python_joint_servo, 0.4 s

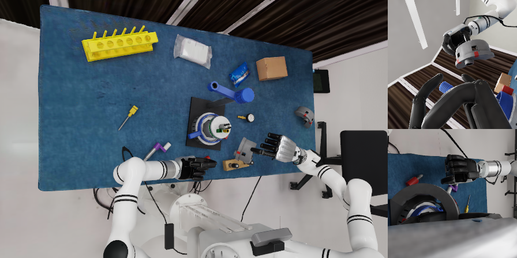R joints 40 -100 18 -41 -138 98 24, 329 -53 215, -13 78 -61, 9 63 78, 15, tips -9 100 113, -28 114 143, -26 72 85, -38 80 64, -56 81 57. L joints -21 -106 -66 -58 -123 73 122, 282 59 154, 37 -74 56, 7 -58 -81, 31, tips 24 95 113, 48 126 137, 41 79 83, 54 82 67, 68 86 54. Camera 345 507 967, 6 -42 -91, -1 -91 42
right.servo_j([0.696, -1.738, 0.313, -0.720, -2.411, 1.708, 0.421])
right.gripper.move(0.015)
right.move_thumb(-0.009, 0.100, 0.113)
right.move_index(-0.028, 0.114, 0.143)
right.move_middle(-0.026, 0.072, 0.085)
right.move_ring(-0.038, 0.080, 0.064)
right.move_little(-0.056, 0.081, 0.057)
left.servo_j([-0.370, -1.848, -1.146, -1.017, -2.153, 1.269, 2.138])
left.gripper.move(0.031)
left.move_thumb(0.024, 0.095, 0.113)
left.move_index(0.048, 0.126, 0.137)
left.move_middle(0.041, 0.079, 0.083)
left.move_ring(0.054, 0.082, 0.067)
left.move_little(0.068, 0.086, 0.054)

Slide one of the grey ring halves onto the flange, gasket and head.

right.servo_j([0.766, -1.813, 0.330, -0.727, -2.457, 1.746, 0.314])
right.gripper.move(0.000)
right.move_index(-0.028, 0.113, 0.143)
left.servo_j([-0.384, -1.866, -1.146, -0.969, -2.163, 1.293, 2.156])
left.gripper.move(0.038)
left.move_thumb(0.024, 0.095, 0.112)
left.move_index(0.048, 0.125, 0.137)
